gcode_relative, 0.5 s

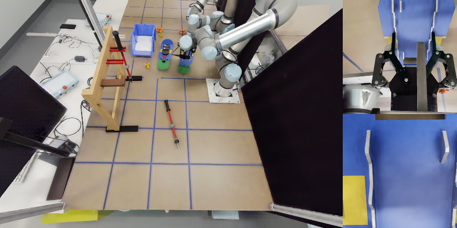R 281 -22 41, 3 12 -99, -98 22 0, 69. L 310 100 214, -17 -76 -63, 98 -22 0, 72. Camera 453 1085 914, -2 -47 -88, -100 -1 3

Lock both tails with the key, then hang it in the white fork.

T1 G91 G1 X0.0 Y-0.3 Z1.3 A0.0 B-0.2 C0.0 S81.8
T2 G91 G1 X0.0 Y0.0 Z0.0 A0.0 B0.0 C0.0 S31.8
